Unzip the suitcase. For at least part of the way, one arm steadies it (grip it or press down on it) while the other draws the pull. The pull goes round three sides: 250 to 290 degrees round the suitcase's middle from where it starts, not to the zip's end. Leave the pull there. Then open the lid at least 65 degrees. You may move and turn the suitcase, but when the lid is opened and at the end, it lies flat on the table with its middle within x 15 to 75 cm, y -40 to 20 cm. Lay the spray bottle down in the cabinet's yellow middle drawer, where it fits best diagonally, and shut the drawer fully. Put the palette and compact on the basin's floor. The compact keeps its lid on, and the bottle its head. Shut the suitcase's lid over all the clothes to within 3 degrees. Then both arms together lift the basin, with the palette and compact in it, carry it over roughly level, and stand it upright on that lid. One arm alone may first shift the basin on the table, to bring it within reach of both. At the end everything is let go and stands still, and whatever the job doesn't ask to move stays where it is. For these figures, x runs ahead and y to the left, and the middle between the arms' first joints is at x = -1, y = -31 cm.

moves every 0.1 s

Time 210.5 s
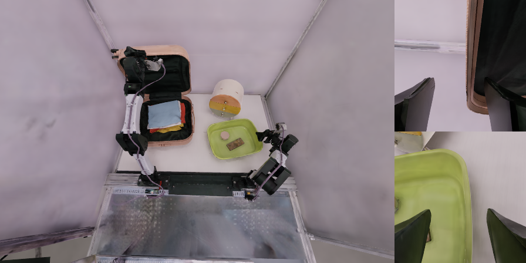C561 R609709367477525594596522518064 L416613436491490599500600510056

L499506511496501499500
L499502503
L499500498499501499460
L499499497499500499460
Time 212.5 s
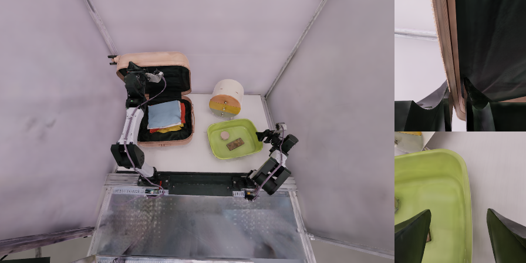C561 R609709367477525594596522518064 L417619420492481598499598519008

L502517450501497500493
L503519451501497500492
L503519454501497500491
L504521454501497500491
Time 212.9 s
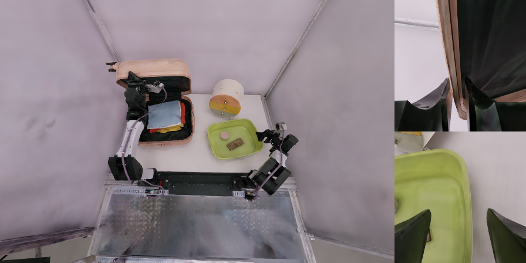C561 R609709367477525594596522518064 L418624407492477597499597523011

L504523455502498500490
L504523457503498500490
L505525457503498500490
L506526458503498500490
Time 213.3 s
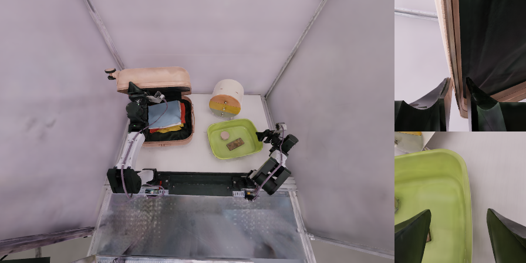C561 R609709367477525594596522518064 L419631395491471595499596529013

L506525461503499500490
L507524463503499500490
L508522466504500501490
L508522466505500501490
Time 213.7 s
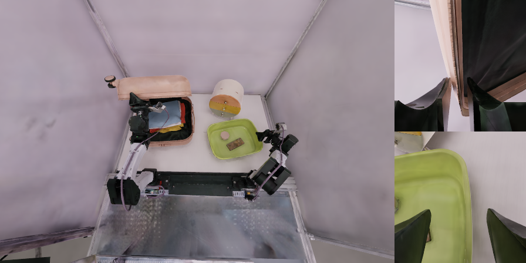C561 R609709367477525594596522518064 L419638384489467594499595533016

L509521465506501502490
L508513474505501502490
L507504484503501502490
L507496492503501502530
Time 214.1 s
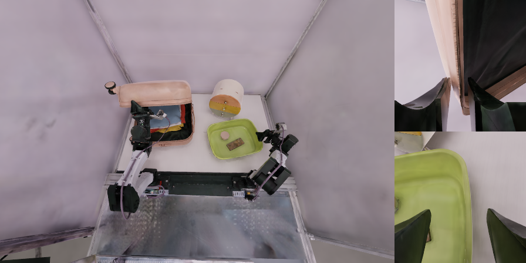C561 R609709367477525594596522518064 L420644378489465593498594535018

L507495494502501502529
L508501480502501501530
L506509468501501501506
L505513466
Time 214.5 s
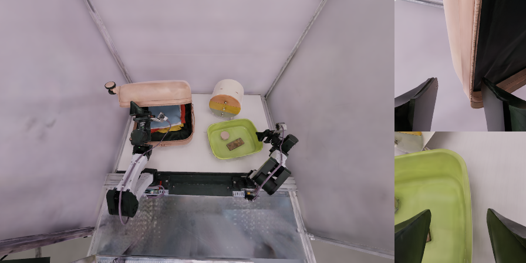C561 R609709367477525594596522518064 L422643372492461592498592539048

L498517465497504500511
L492518467494509499511
L481516478485509500518
L473512492477509501512
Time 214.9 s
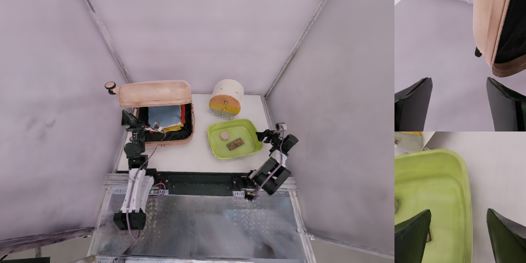C561 R609709367477525594596522518064 L415640357492458590495591542065

L474509511470511499517
L476509522467514496510
L490515522473516494506
L490516521476517492506
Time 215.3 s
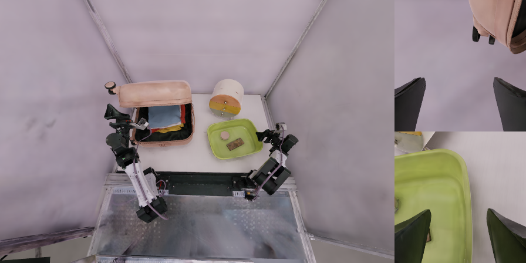C561 R609709367477525594596522518064 L403636361493480598494598520079

L487513519479517491506
L481503515482515492500
L475499517485515493500
L478502519487518493500
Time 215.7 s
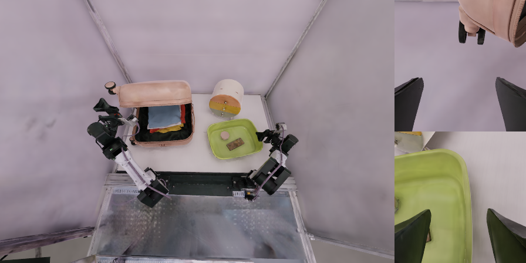C561 R609709367477525594596522518064 L392636367502496600501600504083

L479503520489519494500
L481502523492520495500
L486501525494521497500
L489501526496521498500
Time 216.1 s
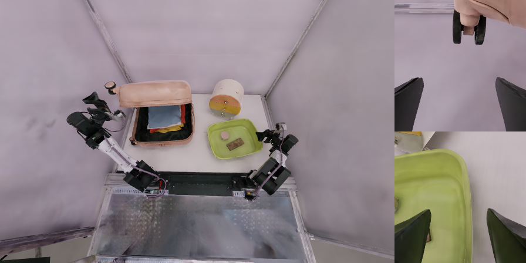C561 R609709367477525594596522518064 L382635376518503598504600497083

L495502517497516498500
L501504515497513498500
L505503513498511498500
L505502515499510499500
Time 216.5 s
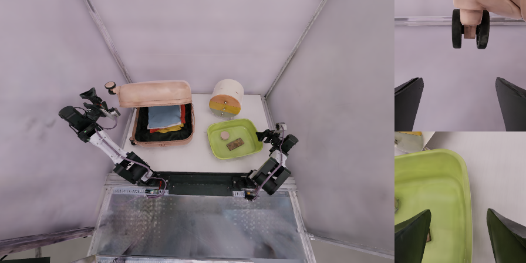C561 R609709367477525594596522518064 L378635381528504596502600496083

L503505515498509498500
L505506514498508498500
L507501512499508499500
L508501510499507498500
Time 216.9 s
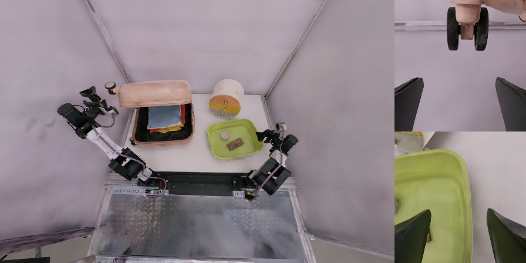C561 R609709367477525594596522518064 L376637385532504595502600495083

L507501510499507498500
L506502510498507498500
L506502510499507498500
L508502507498506498500
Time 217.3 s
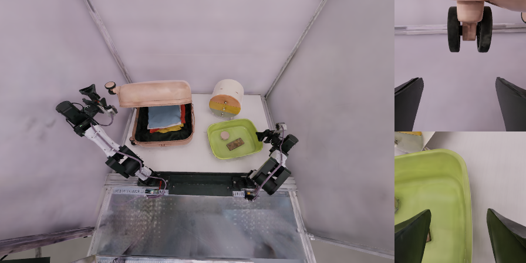C561 R609709367477525594596522518064 L376637387535504593501600496083

L510503504498505497500
L510502502498504497500
L510502501498504497500
L509503501498503497500
L509502501498503497500
L509503501498503497500
L509503501498503497500
L509503501498503497500
L509503501498503497500
L509502501498503497500
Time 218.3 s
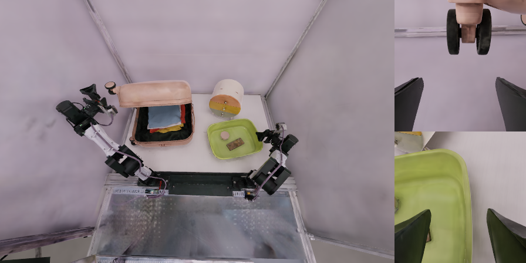C561 R609709367477525594596522518064 L376637388537504593501600496083

L508503501498503497500
L506502500498502497500
L504502500498501498500
L504502500498501498500
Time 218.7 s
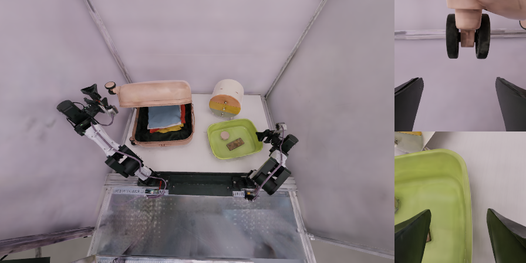C561 R609709367477525594596522518064 L377637388538504592501600495083

L504501500
L503500500
L503500500
L503500500
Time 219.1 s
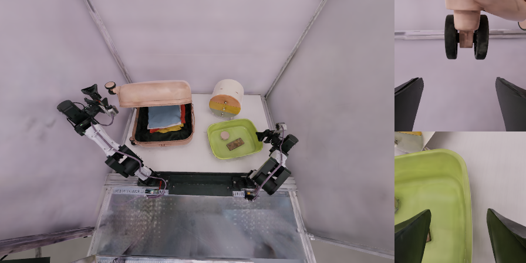C561 R609709367477525594596522518064 L377637388538504592502600495083

L503500500
L503500500
L503500500
L503500500
L502500500
hold
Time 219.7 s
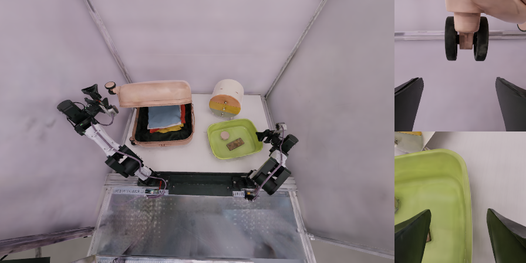C561 R609709367477525594596522518064 L378637388539505592502600494083

hold
hold
hold
L504506507500502499500
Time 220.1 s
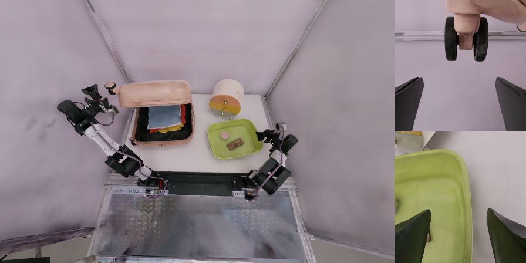C561 R609709367477525594596522518064 L378637388539505592503600494083

L507513514500503499500
L506513514500503499500
L504515517
L501514518
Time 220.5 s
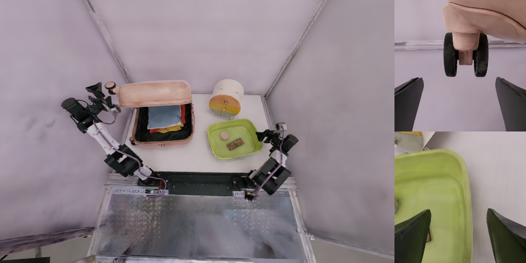C561 R609709367477525594596522518064 L382638392543504590501600495083

L501513519498498498500
L499513518498497498500
L496512515498496498500
L493510511499495498500
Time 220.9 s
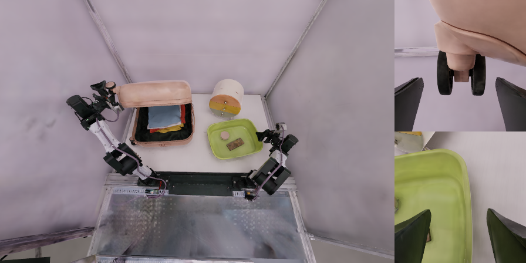C561 R609709367477525594596522518064 L385639396545504589501600494083

L493508510499495498500
L494508510499496498500
L495509512498496498500
L495510512498496498500
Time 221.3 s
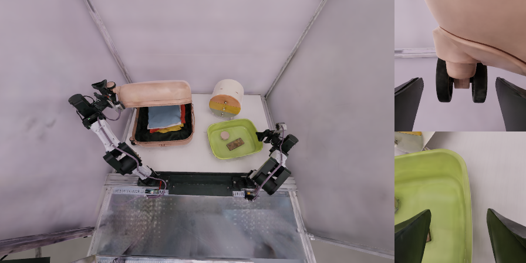C561 R609709367477525594596522518064 L385640399545504589501600494083

L494508509499496498500
L493505506499496499500
L492504503500496499460
L492505503499496499460
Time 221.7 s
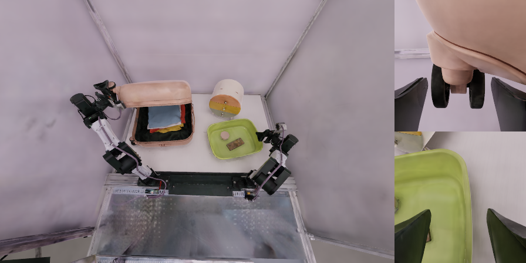C561 R609709367477525594596522518064 L386640400545505589502600494060

L492505503499496499460
L492505503499496499460
L492505503499496499460
L492505503499496499460
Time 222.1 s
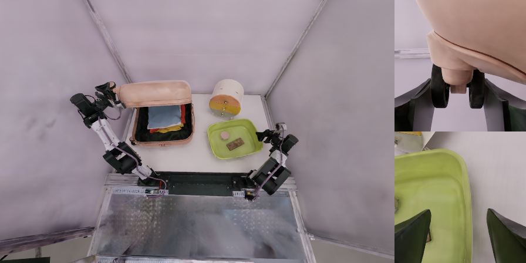C561 R609709367477525594596522518064 L386640400545505589502600494048

L492505503499496499490
L492505503499496499490
L493505503500497499490
L493504503500497499490
L493505503500497499490
L493505503499497499490
L493505503499497499490
L493505503499497499490
L495509494499496499490
L496514486499496499490
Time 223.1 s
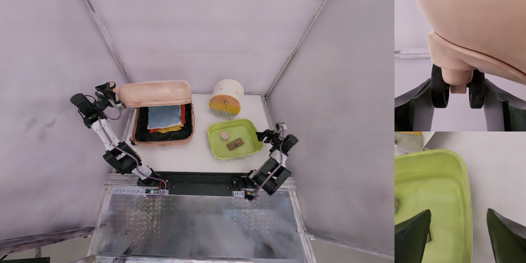C561 R609709367477525594596522518064 L386640400544504589502600495048

L497520476499495499490
L501526468499495499490
L502531463499494499490
L502532461499494499490
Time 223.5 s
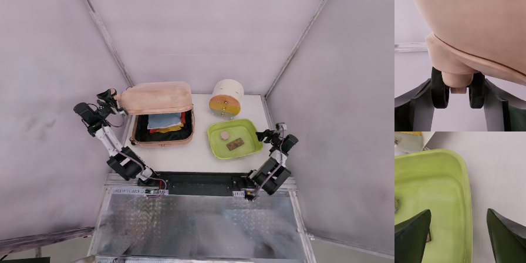C561 R609709367477525594596522518064 L386647391540504592501600495048

L502527467499495499490
L503527468499494499490
L503527467500493499490
L503525469500493500490
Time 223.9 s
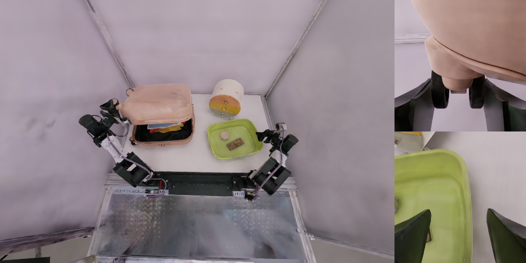C561 R609709367477525594596522518064 L386657382534505594501600494048

L504526469500493500490
L504525470501493500490
L505522472501494500490
L505523472502494500490
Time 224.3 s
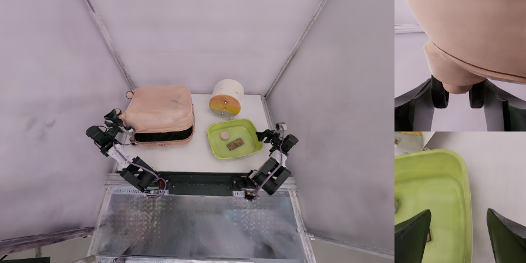C561 R609709367477525594596522518064 L387668374527506596501600493048

L505523472502495501490
L505521474503495501490
L504523475502495501490
L503523477503495501490
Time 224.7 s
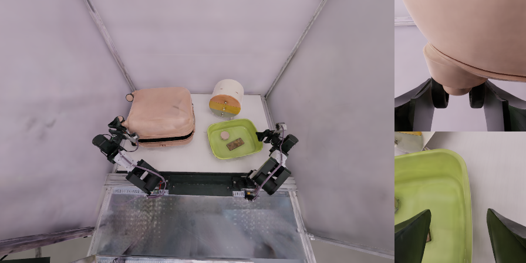C561 R609709367477525594596522518064 L388678368521507597501600493048

L503518481503496501490
L502518483502496500490
L501514486502496500490
L501512487502496500490
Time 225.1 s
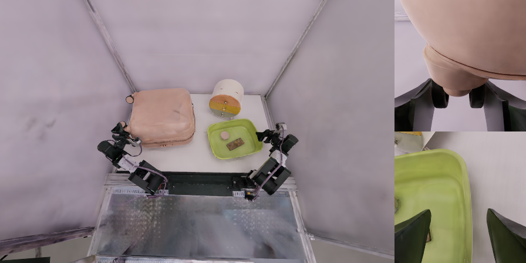C561 R609709367477525594596522518064 L389685364518506598501600493048

L501512488502496500490
L500509490501496499490
L499508491501497499490
L499504493501497499490
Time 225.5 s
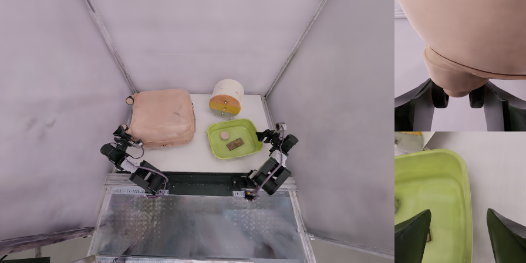C561 R609709367477525594596522518064 L389689362516506599501600493048

L499504493501497499490
L499506493501497499490
L499509492501497499490
L499512491500496498490
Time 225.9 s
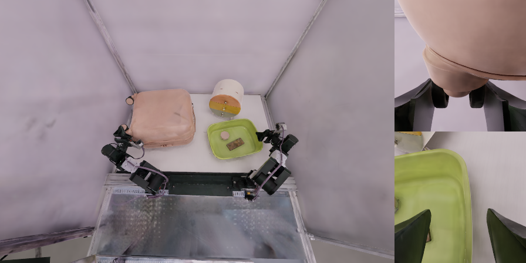C561 R609709367477525594596522518064 L390689362515505599501600495048

L499513491500497498490
L498514492499497498490
L498513492499497498490
L498514493498497498490
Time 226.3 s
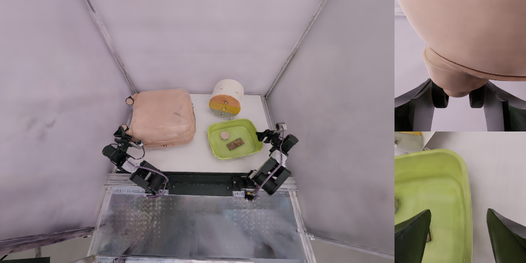C561 R609709367477525594596522518064 L390689362515504599501600496048

L498514493498497498490
L498514493498497498490
L498514493498497498490
L498514493498498498490
L499514493498498498490
L501509493497498498533
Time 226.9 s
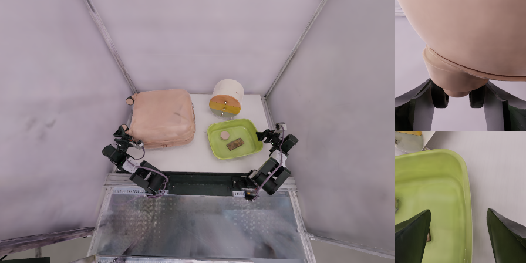C561 R609709367477525594596522518064 L390689362515504599501600496048

L503504494497499498533
L503504494497499498531
L502502496
L494501488498496496500
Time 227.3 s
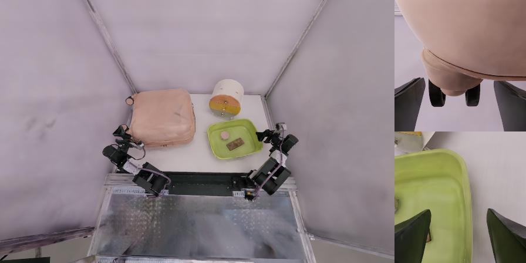C561 R609709367477525594596522518064 L391690361514506599503600494079

L487498480499492493500
L482494473499489491500
L483493471499489489500
L484475485499492485500
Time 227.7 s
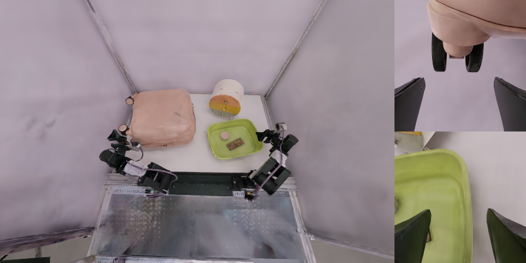C561 R609709367477525594596522518064 L384689353500506600510599494079

L484455499500493482500
L491439513500494478500
L497436519498492474500
L511449523495492469495
